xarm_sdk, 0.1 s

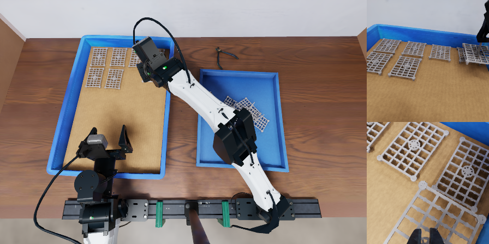R 506 154 161, 64 32 -70, 45 -89 0, 3. L 240 262 198, 100 3 -8, 4 -100 9, 92. Camera 55 28 794, 34 0 -94, 0 -100 0
right.set_servo_cartesian([506.4, 154.4, 161.2, -179.8, -45.4, 26.5])
right.set_gripper_position(27)
left.set_servo_cartesian([240.5, 261.6, 197.6, 129.5, -83.1, 52.4])
left.set_gripper_position(849)

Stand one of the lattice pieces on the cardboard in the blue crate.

right.set_servo_cartesian([508.2, 153.2, 121.2, -180.2, -43.3, 27.1])
right.set_gripper_position(0)
left.set_servo_cartesian([240.5, 261.6, 197.9, 129.3, -83.1, 52.6])
left.set_gripper_position(850)
